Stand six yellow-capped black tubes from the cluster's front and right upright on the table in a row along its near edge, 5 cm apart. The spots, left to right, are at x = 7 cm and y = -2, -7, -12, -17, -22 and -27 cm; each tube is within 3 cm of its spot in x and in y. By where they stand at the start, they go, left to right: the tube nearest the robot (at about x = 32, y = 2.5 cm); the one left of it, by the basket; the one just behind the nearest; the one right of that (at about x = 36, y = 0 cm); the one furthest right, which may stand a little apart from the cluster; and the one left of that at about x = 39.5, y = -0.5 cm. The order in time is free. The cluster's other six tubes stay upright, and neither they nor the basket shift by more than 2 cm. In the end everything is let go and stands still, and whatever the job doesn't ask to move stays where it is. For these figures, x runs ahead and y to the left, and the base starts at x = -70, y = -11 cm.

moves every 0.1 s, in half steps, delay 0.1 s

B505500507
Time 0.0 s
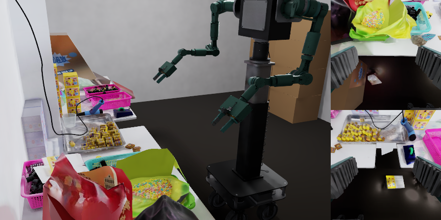C520 R481642816430567474465499594080e598593863 L564644597432568474464500593080e683592640 E500552

R497496497 L502498494 B510500512
R497496497 L502498494 B515500516
R498496499 B518500518
B519500519
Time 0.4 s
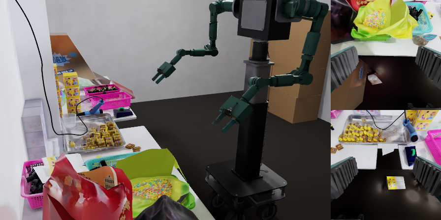C520 R477642811431567473463499593080e594593861 L566644594432568472462500592080e683592640 E500552

B519500519
B519501519
B519501520
B519501519
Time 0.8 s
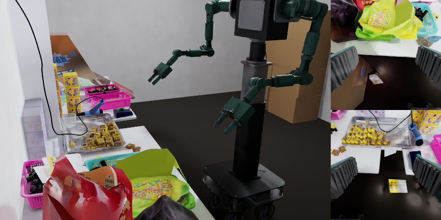C520 R471642803432567470459499591080e586593857 L567644589433568470458500591080e683592640 E500552

B519501520
B519501519
B519501519
B519501520
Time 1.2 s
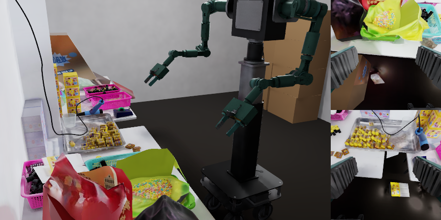C520 R465642794433567468456499590080e578593853 L569644584434568467455500589080e682592639 E500552

B519501520
B519501520
B519502520
B519502519
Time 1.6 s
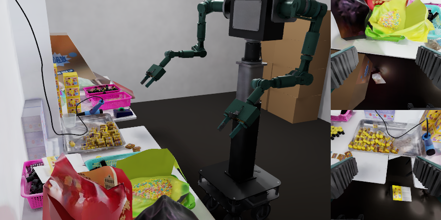C520 R459642785434567465453499588080e570593848 L571644579436568465452500587080e682592638 E500552

B519502519
B519501519
B519501519
B519501519
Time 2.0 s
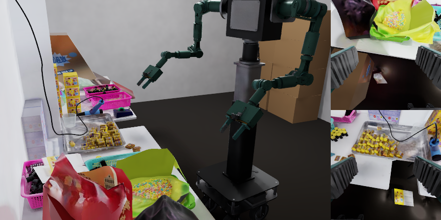C520 R454642776435567463449499586080e562593843 L573644575437568462448500586080e682592638 E500552

B520501520
B520501520
B520501520
B519501520
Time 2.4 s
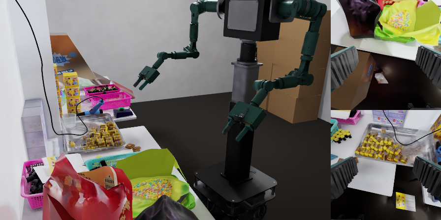C520 R449642767437567460446499584080e554593838 L576644570439568460445500584080e682592637 E500552

B519501519
B519501519
B519501519
B519501519
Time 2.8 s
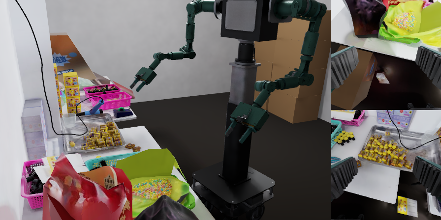C520 R444642757438567458443499582080e547593832 L578644565440568458442500581080e682592636 E500552

B519501519
B519501520
B519501520
B520501520
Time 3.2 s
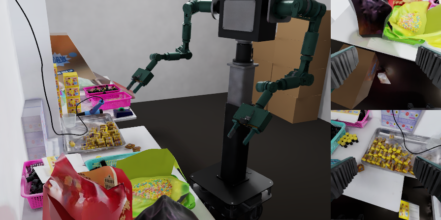C520 R440642748440567456440499580080e539593826 L581644561442568455439500579080e682592636 E500552

B520501519
B520501519
B519501519
B519501519
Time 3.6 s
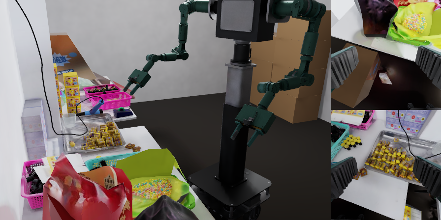C520 R435642738442567454437499578080e532593820 L584644556443568453436500577080e682592635 E500552

B519501520
B519501520
B519501520
B519501519
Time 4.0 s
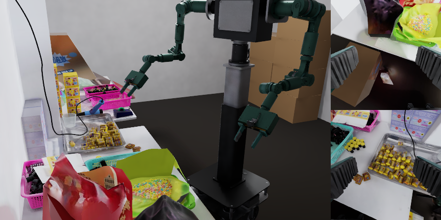C520 R432642727443567451434499575080e526593813 L587644552445568451433500574080e682592634 E500552

B519501519
B519501519
B520501519
B520501519
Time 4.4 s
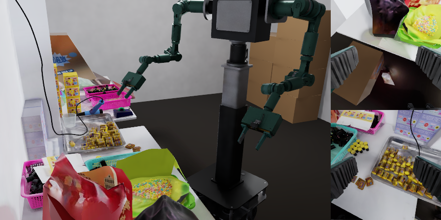C520 R429642717445567449431499573080e519593807 L591644548447568449430500572080e683592633 E500552

B520501519
B520501520
B519501520
B519501520
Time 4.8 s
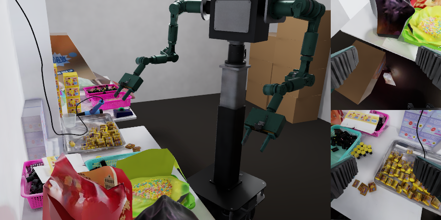C520 R426642707447567447429499570080e513593800 L594644543449568447428500569080e683592633 E500552

B519501520
B519501519
B519501519
B520501519
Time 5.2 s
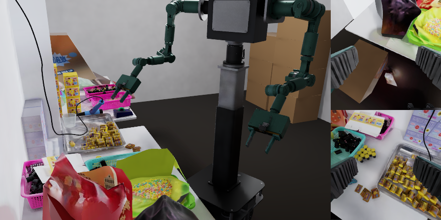C520 R424642696449567445426499567080e507593792 L598644539451568445425500566080e683592632 E500552

B520501519
B520501520
B519501520
B519501519
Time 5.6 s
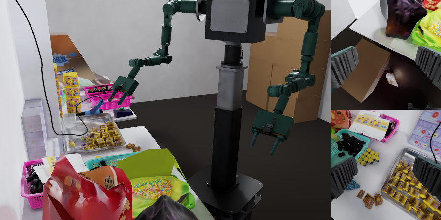C520 R421642686451567443424499564080e501593785 L601644535453568444423500564080e683592631 E500552

B519501519
B519501519
B520500520
B520500520
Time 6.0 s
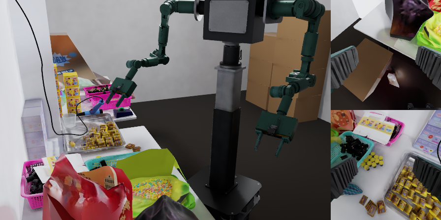C520 R420642675454567442421499562080e496593777 L605644532455568442420500561080e683592631 E500552

B515500514
B510500508
hold
hold
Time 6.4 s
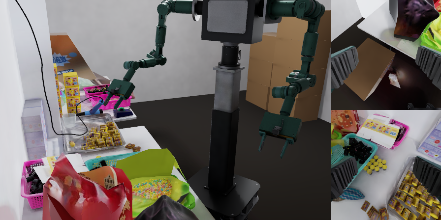C520 R419642668455567440420499559080e492593772 L608644529457568441419500558080e684592630 E500552

hold
hold
hold
R500510493506498498460
R499520486511494494460
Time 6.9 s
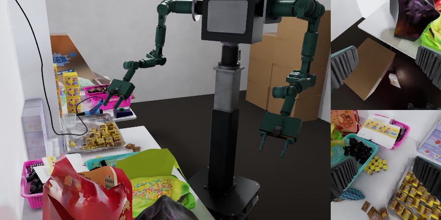C520 R419643668456568441419499559071e491593770 L608644529457568441419500558080e684592630 E500552

R498520481512492493468
R497520482512494496479
R498516487510494497490
R499518486511494494500
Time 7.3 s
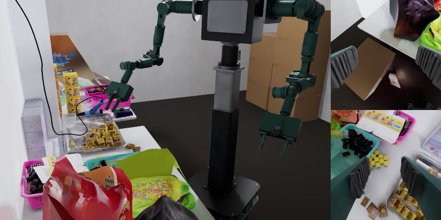C520 R419648664462575446416497554041e486592765 L608644529457568441419500559080e684592630 E500552

R498518484511494494500
R498518481512492496500
R497520482514494495500
R496516485511494494500
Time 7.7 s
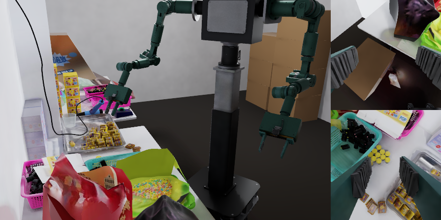C520 R419652661468581451414496550039e481590758 L608644529457568441419500559080e684592630 E500552

R498516484509494496500
R498520484511494494500
R498520481511494494500
R498522484514494495500
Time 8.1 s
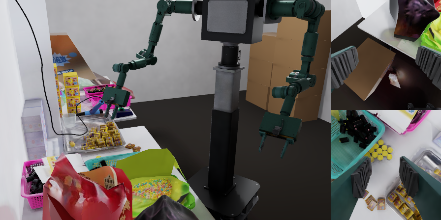C520 R419657658473586457411496546039e476588751 L608644529457568441419500559080e684592630 E500552

R499516486512494496500
R498514484509494496500
R498518484511492494500
R497518482511492494500
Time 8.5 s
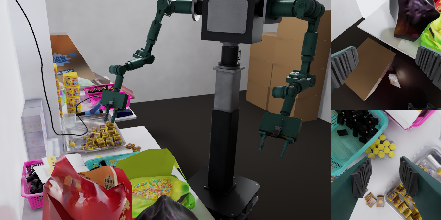C520 R419662655479591463409495540039e471584742 L608644529457568441419500559080e684592630 E500552

R496518481511494494500
R498516484511496494500
R498514484512494496500
R498518481512492496500
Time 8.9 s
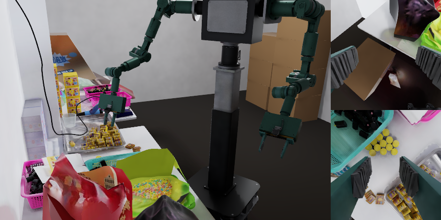C520 R419666652485595471407496536039e467578731 L608644529457568441419500559080e684592630 E500552

R497518480511494494500
R498520484512494493500
R497512482509494496500
R498514484509496496500
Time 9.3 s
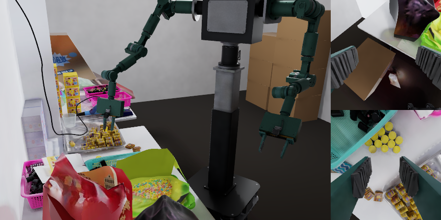C520 R418671649490597479405496530039e462568718 L608644529457568441419500559080e684594630 E500552

R498512481509494496500
R497516480508494497500 L502504499
R495516484508496497500 L501504502
R499514488506496498500 L498494501
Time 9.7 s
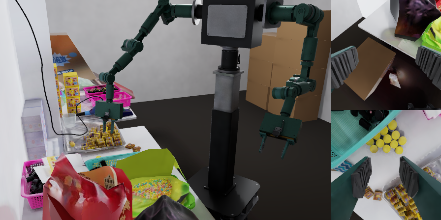C520 R418673646492599485404497527039e458562707 L609646529457568440418500558080e684601629 E500552

R498510491508498497500 L500488500
R500512490506498495500 L501486502
R498514491505496496500 L500486503
R498512491506496498500 L500482503
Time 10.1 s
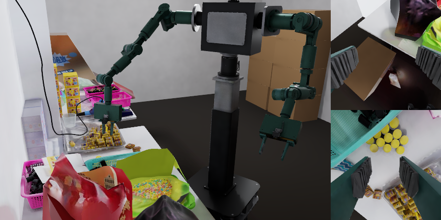C520 R418676645496599489403498524039e457566704 L608647529457568440418500558080e684610627 E500552

R498512491506498498500 L501480502
R498512491505498496500 L501482502
R500512493505496496500 L501482502
R500510493506498498500 L501482502
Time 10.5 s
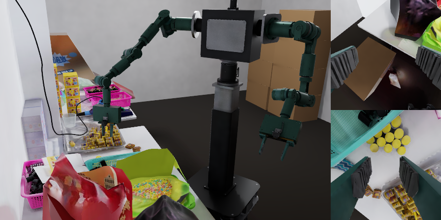C520 R418678643497600493402499522039e456571701 L608647529457568440419500558080e684620623 E500552

R500510493 L502482503
R500510493503498498500 L502482503
R498508494503496498500 L501480502
R498510494504498499500 L501482502
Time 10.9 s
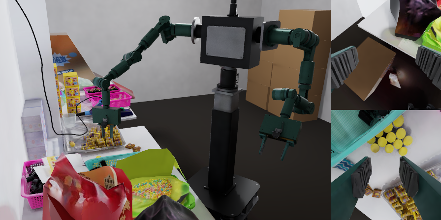C520 R419679642499600495402500520039e456576699 L608647529457568441419500558080e682629619 E500552

R499510496504498499500 L501482502
R499510496503498498500 L501482502
R498510494503498498500 L501484502
R500508493504498499500 L502482503
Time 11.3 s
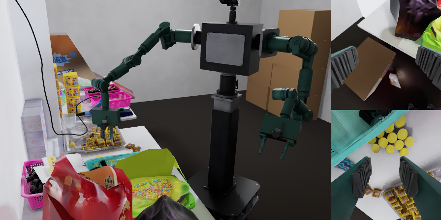C520 R418681641500600498402501519039e455581697 L608647529457568441419500558080e679637614 E500552

R500508493504498499500 L502482503
R499508496 L501482502
R499506498 L501482502
Re498512497 L502478503e482514469
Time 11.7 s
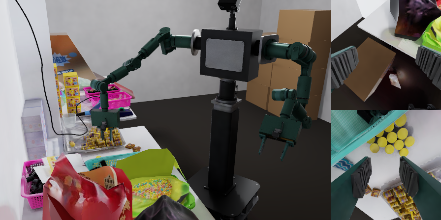C520 R418682640500600500402500518039e455585696 L608647529457568441419500558080e677643610 E500552

Re496512498 L501482502e481514472
R500504497 L500490500
L501492502
L500492500
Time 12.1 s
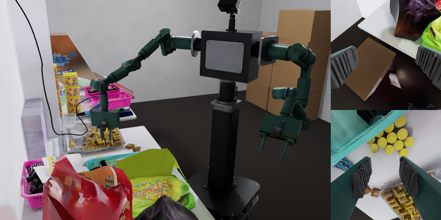C520 R418682640500600500402500518039e455586696 L608645529457568441419500558080e675644608 E500552

L500494500
hold
hold
hold
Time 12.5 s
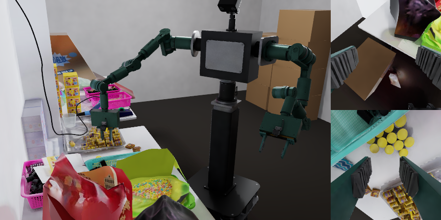C520 R418682640500600500402500518039e455586696 L608645529457568441419500558080e675643607 E500552

hold
R497506500499500498500e500508503
R493524500494504499500e500526510
R485546504490506500500e498550521
R476564508484508499500e498572534
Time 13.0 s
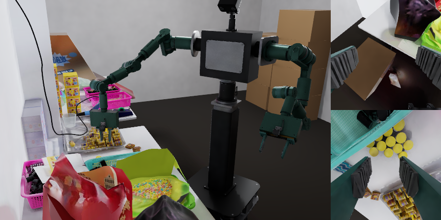C520 R417685639501600495402502520039e455592699 L609644529457568441419500558080e675643607 E500552

R467572512480508500500e497584547
R464574519478508501500e500592557
R462572526476508505500e505600571
R464564532475504506500e509602583
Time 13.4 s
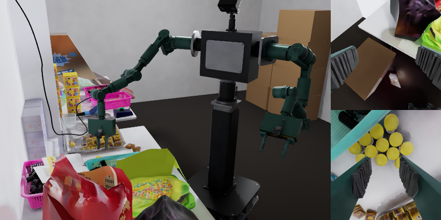C520 R408699641498598478404504526039e455609710 L609644529457568440419500558080e675643607 E500552

R472554536476500508500e510592587
R477540537476500511500e513584595
R489530538477496509500e515574594
R497520537480494507500e513558585
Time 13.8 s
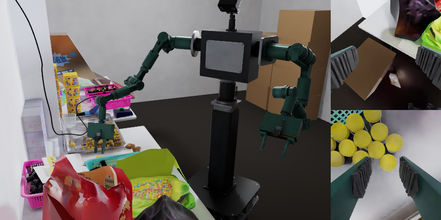C520 R403708648492591460403502524039e457626728 L609644529457568440419500558080e675643607 E500552

R504512529485496506500e512542570
R508506521488496504500e510530554
R508504514492496503500e505518534
R502502506e501506512
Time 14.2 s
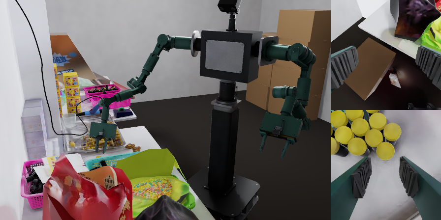C520 R404709653490587451402501522039e459634740 L609644529457568441419500558080e675643607 E500552

hold
hold
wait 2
R499514496
R498524491
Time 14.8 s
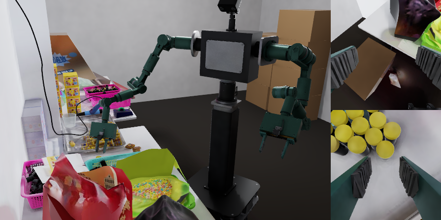C520 R403710653489587451402500522039e459634740 L608644529457568441419500558080e675643607 E500552

R499524488502500499500
R498526491
R496518485
R497512482
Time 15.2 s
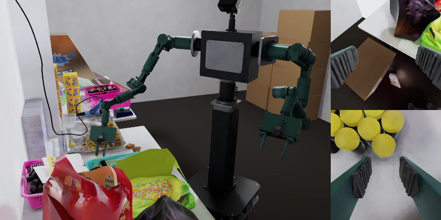C520 R403716652490587452402501522039e459632737 L608644529457568441419500558080e675643607 E500552

R496506481
R496502478
R497500482
R498500487
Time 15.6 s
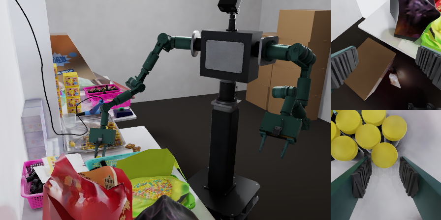C520 R403716648490587452402501522039e458629732 L608644529457568441419500558080e675643607 E500552

R498500494500500500495
R500500497499500498495
R500502500500500500493
R498500501500500500493
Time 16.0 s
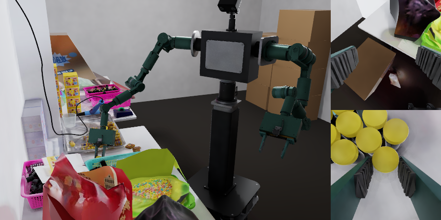C520 R403716647491587452402501521033e457628731 L608644529457568441419500558080e675643607 E500552

R500502500500500500493
R500502500500500500495
R500502500500500500495
R501484512500500500507
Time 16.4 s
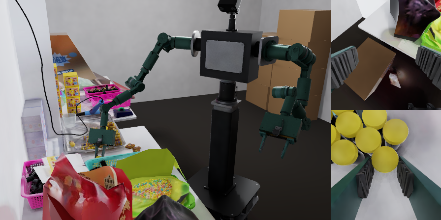C520 R403716647490587452402501521032e457629733 L608644529457568441419500558080e675643607 E500552

R505468524
R505452531
R507442532
R522436543500494500500
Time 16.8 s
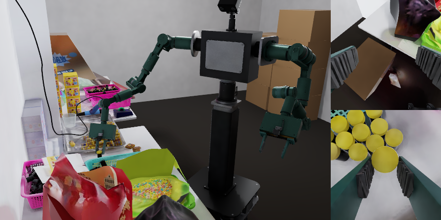C520 R404705651491587451402502521032e458633740 L609644529457568441419500558080e675643607 E500552

R533424545500490500500
R538424549502488499500
R537422547501486502500
R537424547501488502500
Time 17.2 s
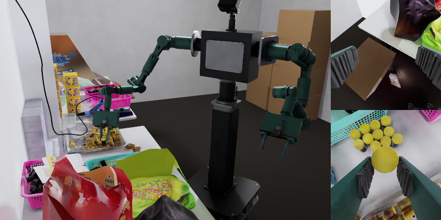C520 R411688661495587451401501513032e457636752 L609644529457568440419500558080e675643607 E500552

R539424546500488500500
R539422546500488500500
R536424545500488500500
R520458527500492500500
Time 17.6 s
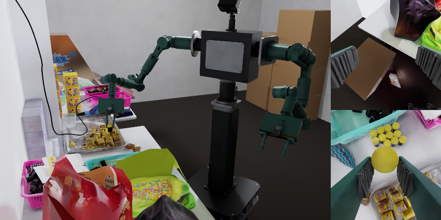C520 R420670670499587450400501504032e455636760 L609644529457568441419500558080e675643607 E500552

R503492508
hold
hold
hold
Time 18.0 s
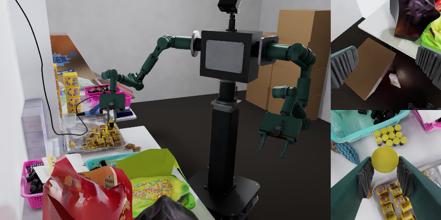C520 R420669672499586450400501503032e454635764 L608644529457568441419500558080e675643607 E500552

R505510504e503504508
R516536518501494502500e511508532
R533566538501486504500e520514564
R554590559501482504500e530514597
R569602580502482503500e536506615
